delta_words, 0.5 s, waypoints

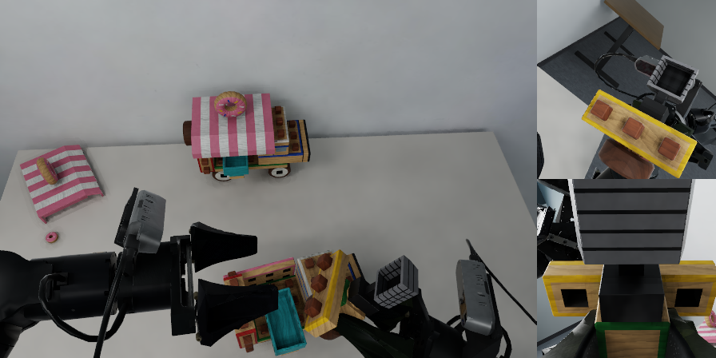R 88 438 114, -88 -25 40, 29 38 88, 31. L -14 386 141, 98 14 15, 21 -62 -76, 98. Camera 800, 0 84 54, 100 0 0

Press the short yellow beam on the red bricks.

R left 1 down 6 near 6 tipnear 22 ccw 6 tipleft 9 close 31 L right 15 down 12 near 16 tipnear 14 ccw 2 tipright 4 open 1
